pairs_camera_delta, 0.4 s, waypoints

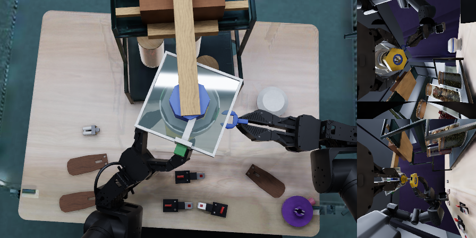R 144 9 971, -94 -18 -28, -13 97 -19, 9. L 5 12 999, 68 -63 -37, -63 -76 16, 84. Camera 1206, 0 -20 -98

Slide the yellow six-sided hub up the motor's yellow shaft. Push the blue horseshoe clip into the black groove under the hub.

R: position x=+0 y=+0 z=+0 rotation rx=+0.2 ry=+0.1 rz=-0.1 grip=-9 | L: position x=+8 y=-6 z=+1 rotation rx=+0.0 ry=+0.1 rz=-0.1 grip=-15
